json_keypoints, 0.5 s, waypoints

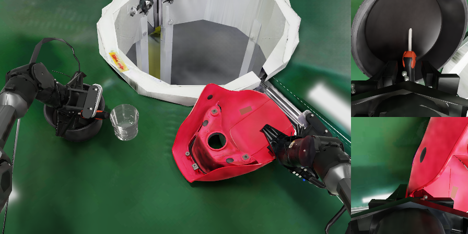R 456 -215 84, 42 14 -90, 54 76 36, 7. L 505 266 82, 30 -32 -90, 93 -11 35, 39. Camera -10 0 863, 57 4 -82, 13 -99 4
{"right": {"points": [405.4, -231.4, 191.7, 448.5, -225.3, 79.1, 462.7, -205.1, 88.8]}, "left": {"points": [469.4, 304.4, 189.9, 532.6, 262.8, 92.1, 477.6, 269.5, 71.6]}}

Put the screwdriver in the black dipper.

{"right": {"points": [405.6, -231.2, 191.8, 450.5, -222.6, 80.4, 461.3, -207.4, 87.7]}, "left": {"points": [469.9, 295.7, 188.1, 513.2, 255.9, 83.0, 494.5, 258.5, 76.2]}}
